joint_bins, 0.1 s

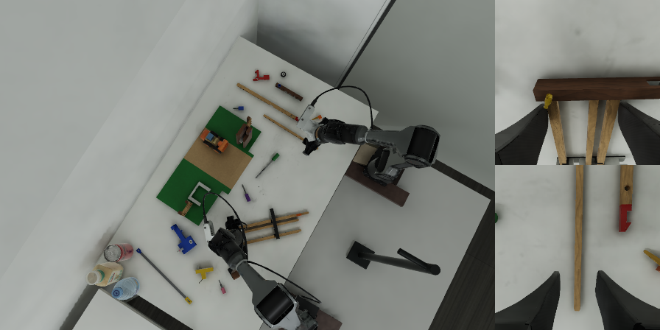R joints 9 84 -38 -3 33 13, 267 -262 52, 25 -1 -97, -4 -100 0, 32. L joints -17 113 -70 -16 59 -51, 305 152 22, -17 -17 -97, 68 -74 1, 65. Camera 291 131 1440, 8 -14 -99, -86 -50 0

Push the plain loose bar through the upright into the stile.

128 132 129 127 123 128 92 128 128 128 128 128 128 72
